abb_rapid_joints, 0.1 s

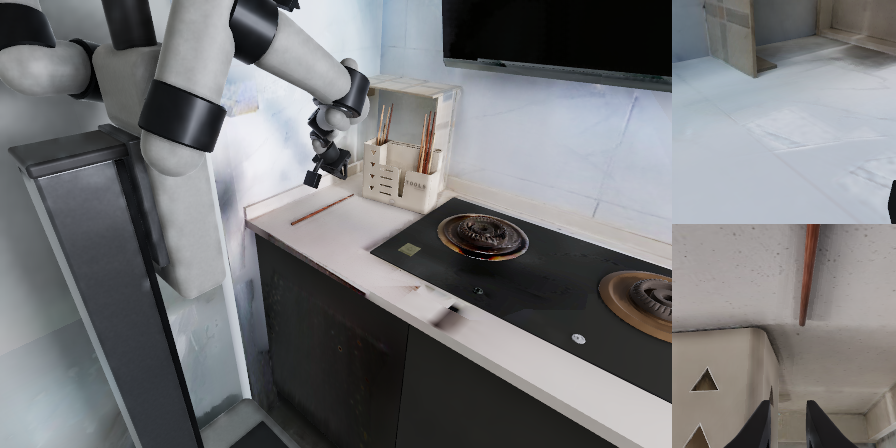R joints -61 -1 -80 -64 -67 -11 -55, 540 108 92, 55 1 -83, -2 100 -1, 14. L joints -162 47 -126 -112 59 24 -20, 401 156 502, 79 2 -61, -61 1 -79, 89. Camera -265 -654 557, 62 61 -49, 70 -72 -1
T_ROB_R: MoveAbsJ [-60.5,-1.0,-80.3,-63.7,-67.4,-11.1,-54.6], vmax, fine, tool0;
T_ROB_R: g_MoveTo 14.2;
T_ROB_L: MoveAbsJ [-161.5,46.7,-126.2,-112.2,59.3,24.0,-20.4], vmax, fine, tool0;
T_ROB_L: g_MoveTo 89.1;

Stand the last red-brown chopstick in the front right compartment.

T_ROB_R: MoveAbsJ [-56.7,-9.2,-75.0,-49.6,-66.8,-21.6,-53.1], vmax, fine, tool0;
T_ROB_R: g_MoveTo 15.5;
